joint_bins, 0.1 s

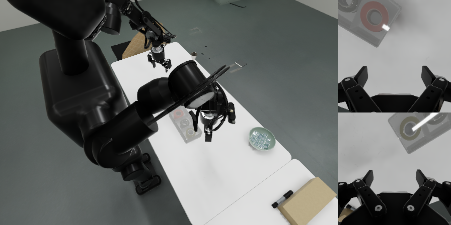R joints 116 -13 -64 81 35 14 -34, 395 -222 134, 11 -7 -99, 59 81 1, 87. L joints -113 20 66 -80 -25 -21 29, 402 283 134, 12 7 -99, -54 84 -1, 86. Camera 49 -468 846, 28 50 -82, 88 -48 0

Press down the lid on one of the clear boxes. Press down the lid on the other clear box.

done
